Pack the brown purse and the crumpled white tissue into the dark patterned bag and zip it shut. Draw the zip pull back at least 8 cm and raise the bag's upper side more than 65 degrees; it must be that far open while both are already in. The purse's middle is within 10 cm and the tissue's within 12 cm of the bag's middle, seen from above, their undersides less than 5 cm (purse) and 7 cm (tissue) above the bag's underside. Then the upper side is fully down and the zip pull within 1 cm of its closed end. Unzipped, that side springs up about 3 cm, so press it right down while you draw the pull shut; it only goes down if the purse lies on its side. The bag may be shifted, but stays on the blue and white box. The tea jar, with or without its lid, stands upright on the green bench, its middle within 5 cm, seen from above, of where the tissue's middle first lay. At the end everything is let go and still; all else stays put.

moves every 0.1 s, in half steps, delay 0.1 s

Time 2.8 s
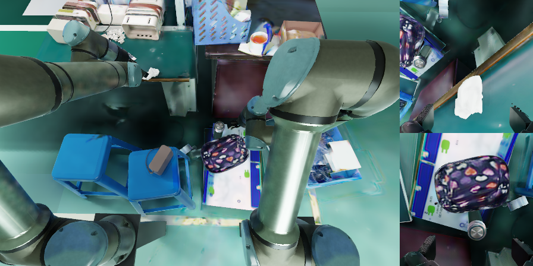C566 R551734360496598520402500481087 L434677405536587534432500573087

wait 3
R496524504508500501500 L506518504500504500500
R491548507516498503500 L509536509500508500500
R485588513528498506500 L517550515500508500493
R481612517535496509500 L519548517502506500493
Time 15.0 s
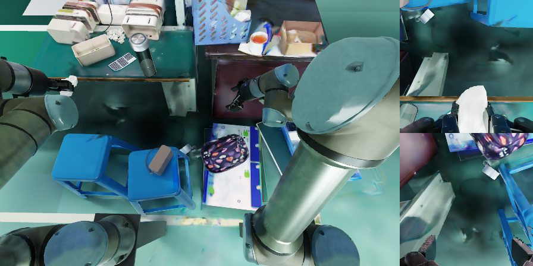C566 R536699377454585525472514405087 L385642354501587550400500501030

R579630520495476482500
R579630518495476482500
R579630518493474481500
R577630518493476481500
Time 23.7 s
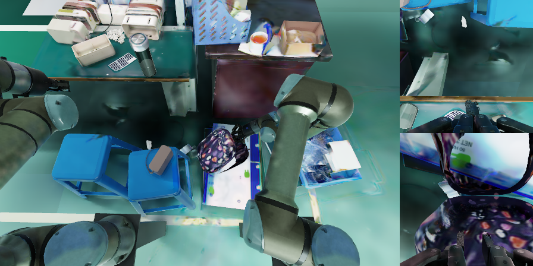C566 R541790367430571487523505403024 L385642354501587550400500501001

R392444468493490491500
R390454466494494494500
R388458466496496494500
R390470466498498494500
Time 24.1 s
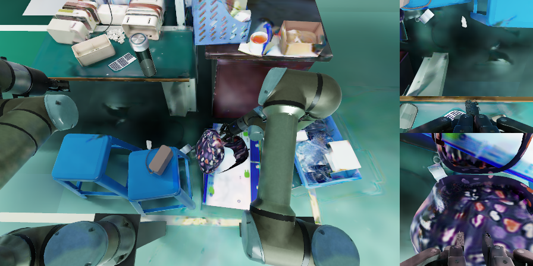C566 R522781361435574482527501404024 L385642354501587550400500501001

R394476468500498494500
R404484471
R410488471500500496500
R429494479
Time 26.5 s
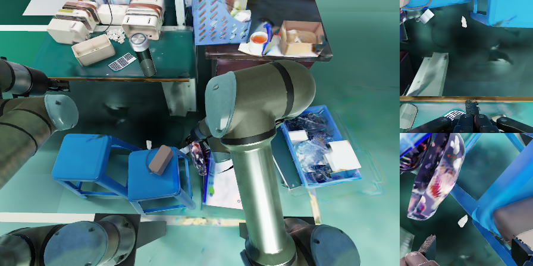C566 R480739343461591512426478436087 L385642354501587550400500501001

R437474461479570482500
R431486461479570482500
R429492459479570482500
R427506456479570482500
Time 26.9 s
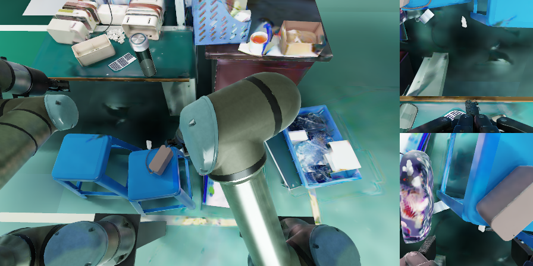C566 R468736336478597513404481478087 L385642354501587550400500501001

R425512454479570482500
R421518454479570484500
R421524450477570482500
R429532455481562485500
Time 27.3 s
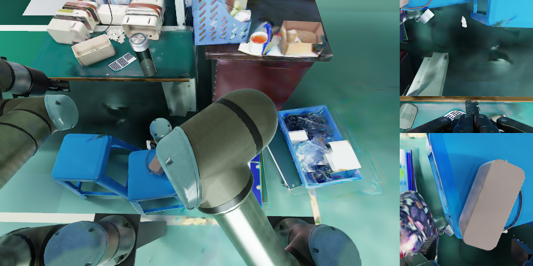C566 R454738328493600507403492523087 L385642354501587550400500501001

R439538459483554485500
R468546476491530491500
R487548489494512496500
R502534496
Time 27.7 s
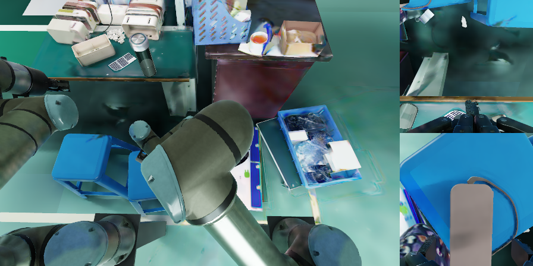C566 R447745323500600500411500545087 L385642354501587550400500501001

R500516500
R502504500
R502504500
R502504500
R500504498
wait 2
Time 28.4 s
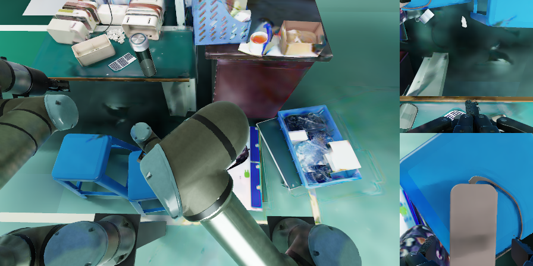C566 R446747323500600500411501545087 L385642354501587550400500501001

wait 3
R500516500
R498534500
R498548500
R498550500
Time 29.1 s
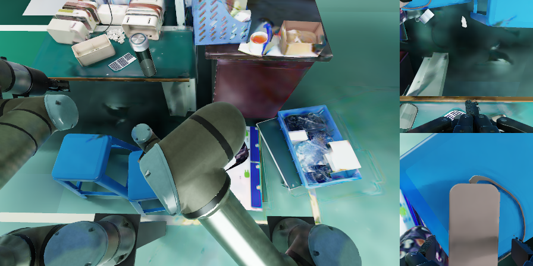C566 R446752323501600500411501545087 L385642354501587550400500501001

R500544500
R500536500
R500522500500498500460
R500512500500498500460
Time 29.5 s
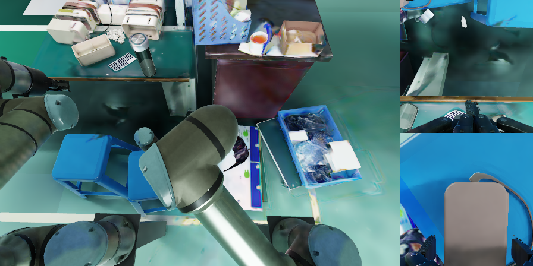C566 R446759323501600500411501545087 L385642354501587550400500501001

R500502500500498500460
R500500500500500500460
R500488500500500500460
R500476500500500500460
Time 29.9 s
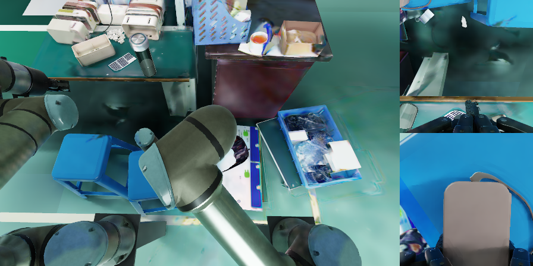C566 R446759323501600499411501545061 L385642354501587550400500501001

R500468500500500500460
R498468502
R498480502
R498490502
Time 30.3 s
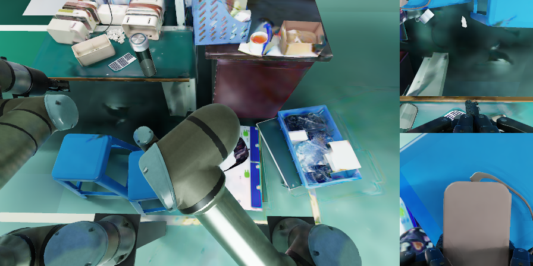C566 R446755323501600499411501545061 L385642354501587550400500501001

hold
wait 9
R500476498
R500454498
R525430508502494502490
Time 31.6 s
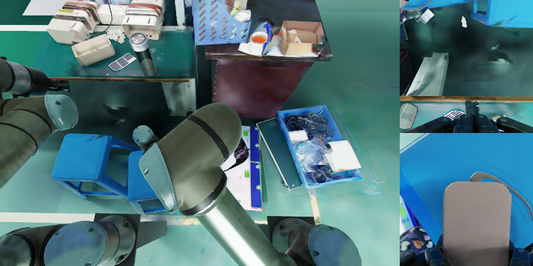C566 R446750323501600500411501545061 L385642354501587550400500501001

R549426518502490504490
R596450535501480508490
R619480545499476510490
R641502551499470510490
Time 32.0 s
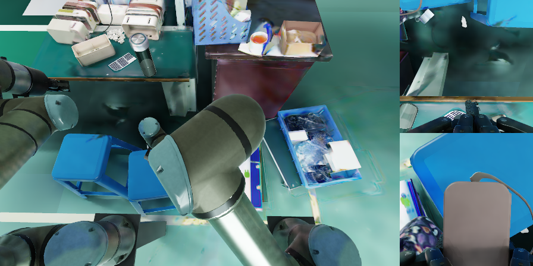C566 R460741328496600500406497535061 L385642354501587550400500501001

R639500550501470510490
R639500550501470510490
R639502550501472510490
R637502550501472510490
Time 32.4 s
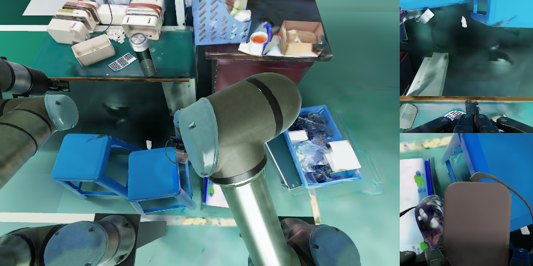C566 R485741337490599499402490517061 L385642354501587550400500501001

R639502548501470510490
R639500548501470510490
R641500551501470510490
R639504550501472512490
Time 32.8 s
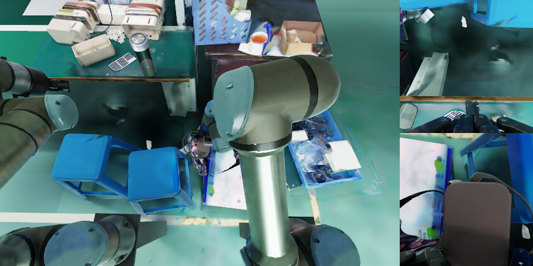C566 R510741346484599498401484498061 L385642354501587550400500501001

R639510548499470512490
R631532544499472516490
R627554542497472520490
R606590534496478526490
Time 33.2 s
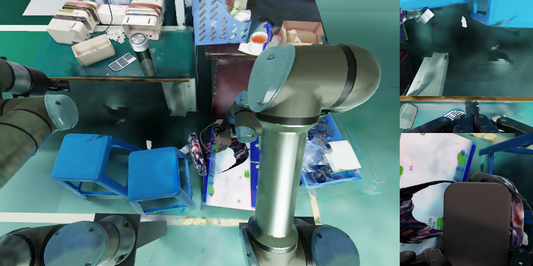C566 R534746355475597494405474481061 L385642354501587550400500501001

R588610529494482530490
R553634514492488531490
R533640508492492533490
R510648497490496533490
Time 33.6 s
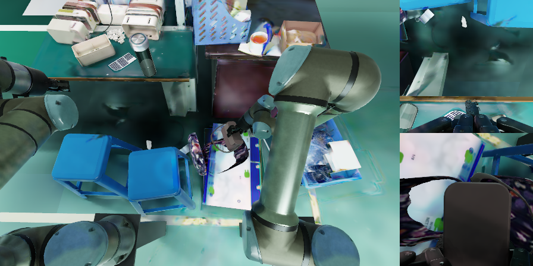C566 R546767359458590487414456474061 L385642354501587550400500501001

R504648494490500531490
R496650494490500531490
R496650494490500531490
R496648494490500531490
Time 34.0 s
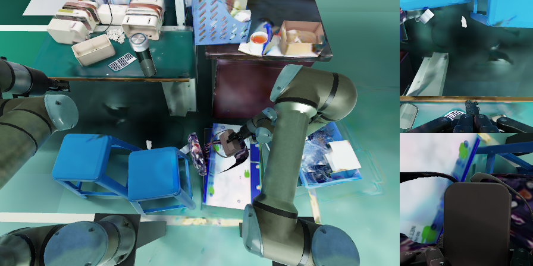C566 R546793359441579482425438477061 L385642354501587550400500501001

R497648492490500531490
R497646492490500529490
R497644492492500527490
R497628492495500518490
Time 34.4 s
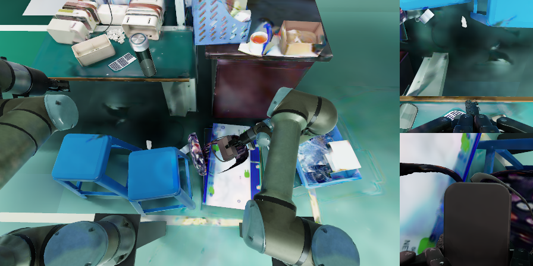C566 R545819359428565477438424481061 L385642354501587550400500501001

R499612492497500510490
R498592494
R498578494
R498556494
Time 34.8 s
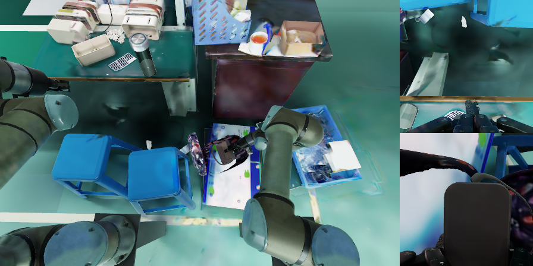C566 R545837359425562477441422481061 L385642354501587550400500501001

R499540492
R498522494
R498512494
R498504494
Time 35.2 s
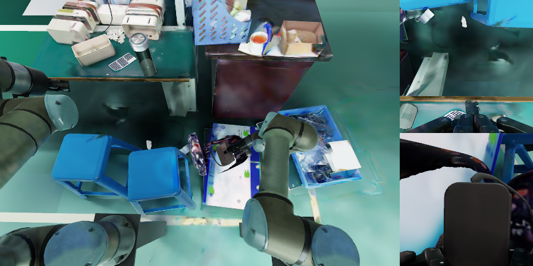C566 R545842359425562477441422481061 L385642354501587550400500501001

R499502492
R499502492
R500502496
hold
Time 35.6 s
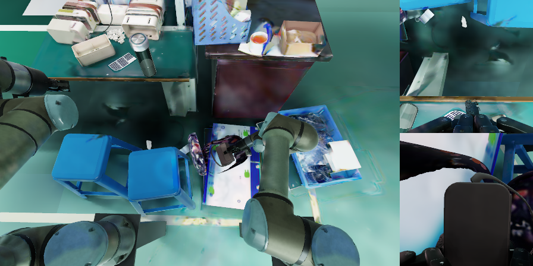C566 R545842358425562477441421481061 L385642354501587550400500501001

hold
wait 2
R500500500500500500518
R502500500500500500518
R502500500500500500518
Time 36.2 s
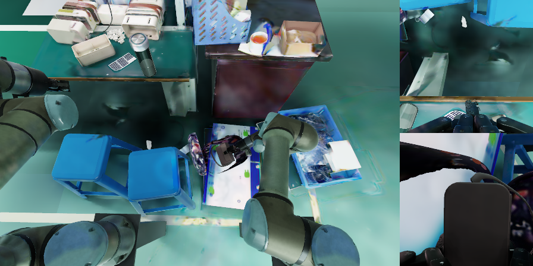C566 R545842358425562477441421481065 L385642354501587550400500501001

R502500500500500500514
R516498505
R529496510
R545478515
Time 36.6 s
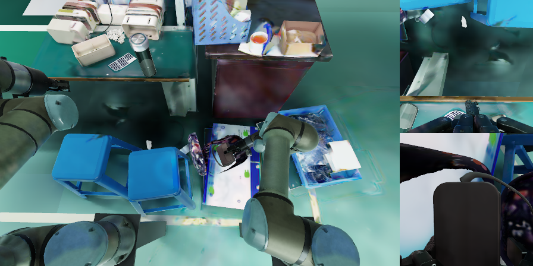C566 R548842358425562476441421482079 L385642354501587550400500501001

R551460518
R555428520
R555410520
R554384524506500502500
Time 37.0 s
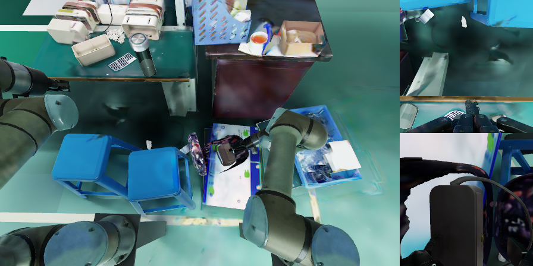C566 R556832361425561476441421482079 L385642354501587550400500501001

R552374524510500505500
R505378536510500505508
R460390551508502505508
R407418561504502502508
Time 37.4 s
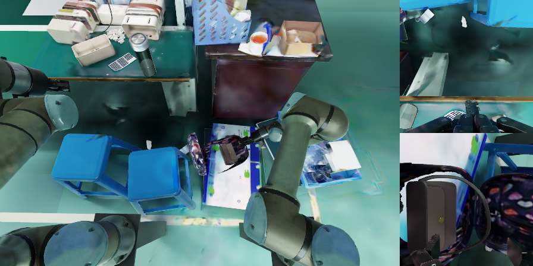C566 R559811367423560480443421478086 L385642354501587550400500501001

R391434564504504502500
R377448565
R377446563504504502500
R375446561506504502500
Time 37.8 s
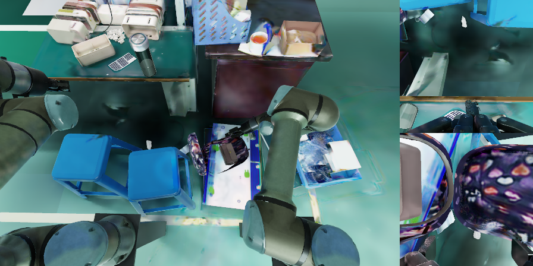C566 R538800377422560482444420478087 L385642354501587550400500501001

R373444561508504503500
R372444555508502503500
R372444551508500505500
R370442543508500505500
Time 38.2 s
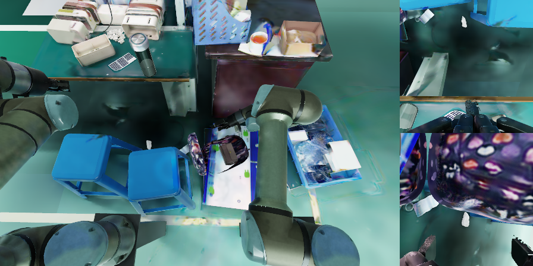C566 R515791387420559486445420476087 L385642354501587550400500501001

R367442538508500505500
R366442528510498505500
R364442522510496505500
R363442508512494505500
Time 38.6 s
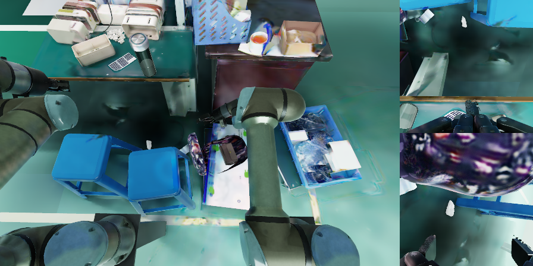C566 R491782392419557488448420471087 L385642354501587550400500501001

R361442502512494505500
R363444488512494505500
R363446480512494505500
R378454471510494503500
